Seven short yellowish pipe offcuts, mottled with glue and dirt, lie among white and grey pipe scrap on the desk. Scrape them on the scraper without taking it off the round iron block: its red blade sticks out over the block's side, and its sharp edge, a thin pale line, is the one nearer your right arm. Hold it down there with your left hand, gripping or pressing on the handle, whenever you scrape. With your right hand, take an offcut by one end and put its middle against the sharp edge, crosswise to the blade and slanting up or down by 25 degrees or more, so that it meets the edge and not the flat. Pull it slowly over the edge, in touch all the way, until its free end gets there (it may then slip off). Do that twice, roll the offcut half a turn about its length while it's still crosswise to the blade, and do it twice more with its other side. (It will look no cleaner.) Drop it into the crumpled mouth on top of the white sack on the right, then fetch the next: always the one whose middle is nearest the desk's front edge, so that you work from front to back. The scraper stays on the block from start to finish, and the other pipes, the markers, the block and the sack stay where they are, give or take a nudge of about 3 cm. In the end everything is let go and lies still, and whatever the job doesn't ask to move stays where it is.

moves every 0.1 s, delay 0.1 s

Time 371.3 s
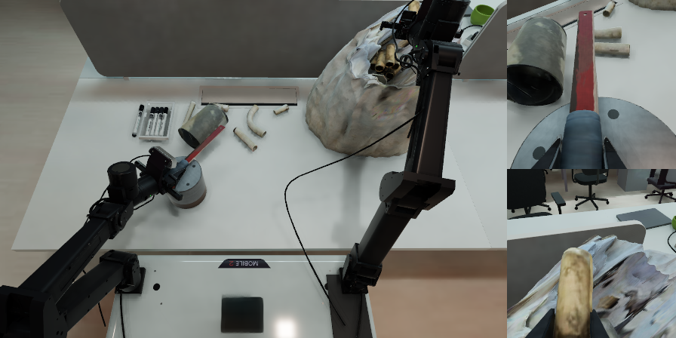C560 R601613425520528594598500479022 L452689363554543572579503439026

R500497499 L504510492495503499490
R500497499 L504510492495503499490
R500498499 L504510492495503499490
R500498499 L504510492495503499490
L504510492495503499490
L504510492495503499490
L504510492495503499490
L504510492495503499490
L504510492495503499490
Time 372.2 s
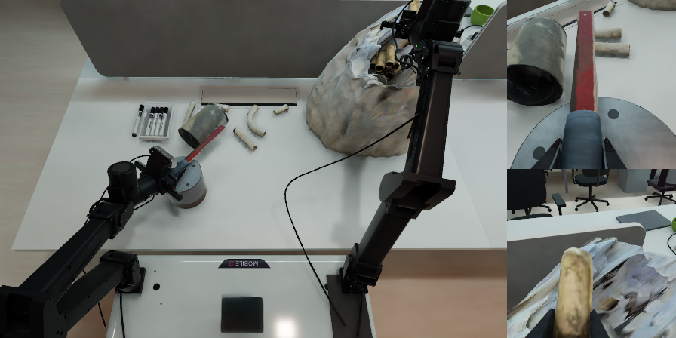C560 R601612425520527594598500479022 L452689363554543572579503439026

L504510492495503499490
R500500500500500500514 L502504496497502500514
R500500500500500500509 L500498500500500500505
R500500500500500500525 L501498500500500500521
R500500500500500500519 L503497499501502499517
R500500500500500500511 L504497498500503498510
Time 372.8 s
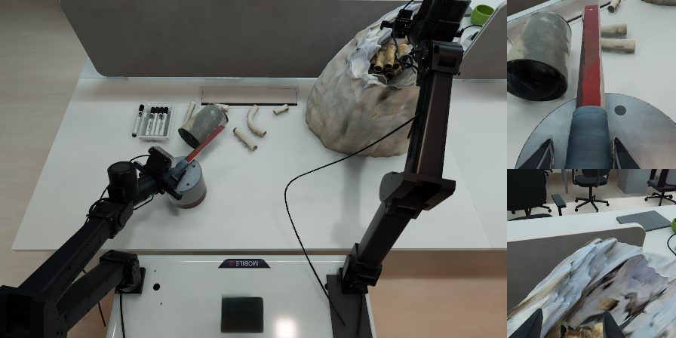C560 R601612425520527594598500479049 L450689364551544574581504442048

L507498496500504498500
L507498496500504498500
L507498496500504498500
L506498496500504498500
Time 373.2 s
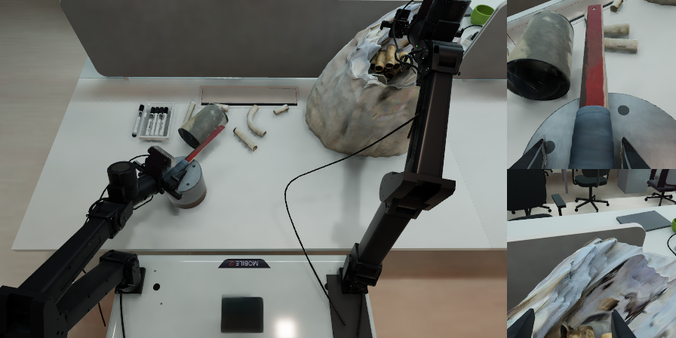C560 R601612425520527594598500479049 L450689363552544573581503441048

L505498497500503498500
L503498499
R499500495 L500496499
R498499490 L498494497
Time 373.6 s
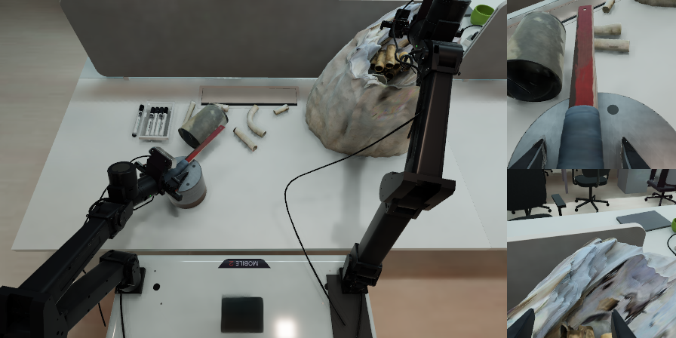C560 R600613424520527594598500479049 L452689362554544571579502439048

R495497478500500500507 L494489494501500500508
R493495468500500500507 L490483492502499501508
R491494458501500500511 L487475490503499501511
R490494454501500500508 L486468490505499500507
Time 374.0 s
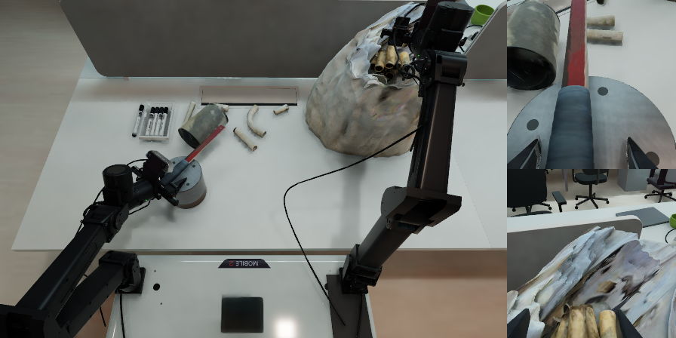C560 R597611409520527594598500479061 L448688355554550568579498438060

R491495457500500500509 L488463493507499499509
R492497462500500500505 L490464495508500499506
R495503474498500500505 L493469499508500499505
R497504485 L495474502508500500500
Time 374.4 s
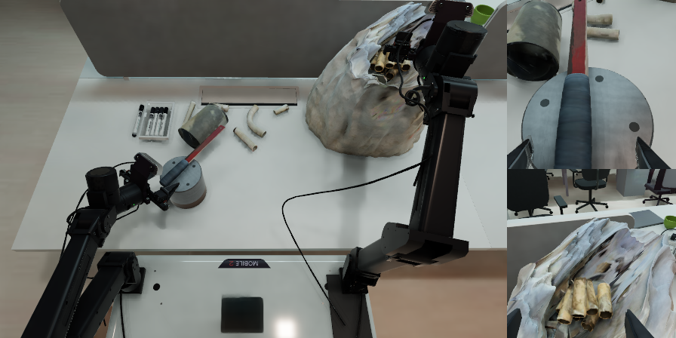C560 R595607396520525595598500479068 L445683351554550568579497439068

R499506495 L497477505509500500500
R500506499 L498478508510500500500
R500505500 L498479509510499500500
R500505501 L498479509510499500500
